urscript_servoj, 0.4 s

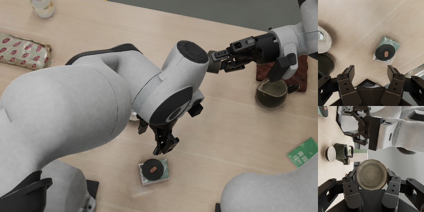R joints -27 29 17 -125 52 79 72, 385 -98 208, -44 90 1, 0 0 100, 53. L joints -4 -13 -45 -158 -17 124 -31, 178 37 116, -34 22 -91, -71 -70 10, 62. Camera -57 -27 1050, 33 6 -94, 17 -99 0
servoj([-0.4714, 0.4991, 0.2926, -2.1783, 0.9108, 1.3726, 1.2485]) # right
rq_move(97) # right
servoj([-0.0636, -0.2224, -0.7772, -2.7614, -0.3048, 2.1597, -0.5393]) # left
rq_move(70) # left

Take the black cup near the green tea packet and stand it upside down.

rq_move(217) # right
servoj([0.0028, -0.1978, -0.5687, -2.6857, -0.3983, 2.0634, -0.0721]) # left
rq_move(51) # left
